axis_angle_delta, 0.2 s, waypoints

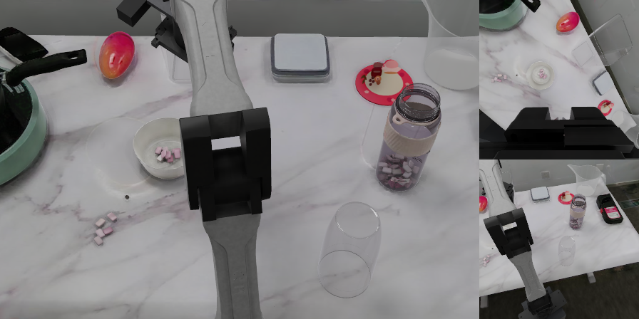R 407 -90 223, 33 -5 -94, 57 -79 24, 7. Camera -285 103 941, 59 -19 -79, -31 -95 0

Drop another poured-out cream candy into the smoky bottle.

position: -1.7 -7.5 3.6; rotation: 0.13 -0.42 -0.90 25.4; gripper: 0.0
